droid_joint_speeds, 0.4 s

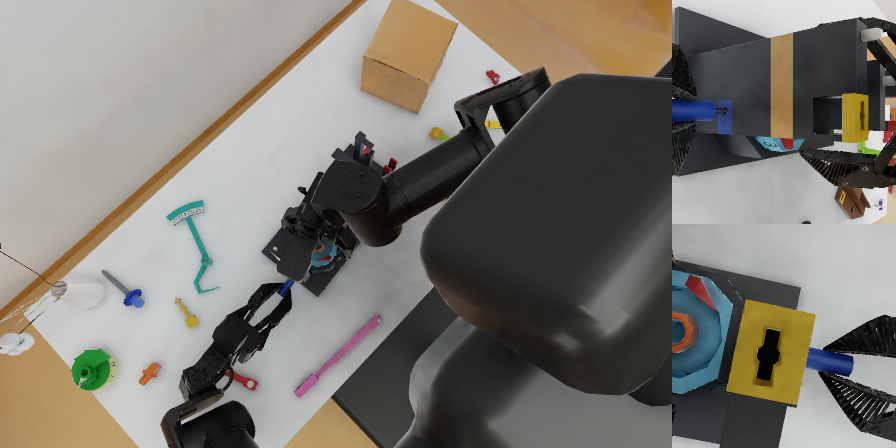R joints -29 -12 79 -87 37 50 62, 278 38 70, -4 14 -99, 94 33 1, 91. L joints 3 22 -6 -51 -13 -41 -66, 259 155 67, 11 -85 -52, -99 -13 -1, 16. Camera 140 119 1049, 14 -14 -98, -70 -71 0

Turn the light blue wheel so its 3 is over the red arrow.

[0.16, 0.12, -0.17, -0.01, 0.02, 0.41, -0.10, 0.22, 0.00, 0.00, 0.00, 0.00, 0.00, 0.00, 0.00, 0.96]
